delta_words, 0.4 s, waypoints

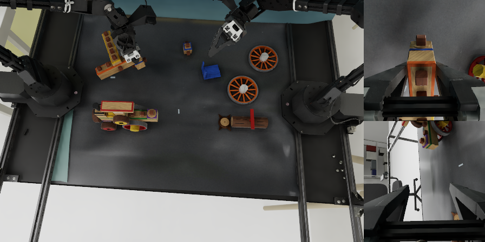R 94 608 389, -70 41 -59, 6 85 52, 54. L -158 708 431, 21 96 -18, 37 -25 -89, 31. Camera 811, 1 96 27, 100 -1 0

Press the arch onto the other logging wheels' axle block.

R right 0 open 1 L left 29 down 38 away 12 tipnear 3 ccw 3 tipright 8 close 31
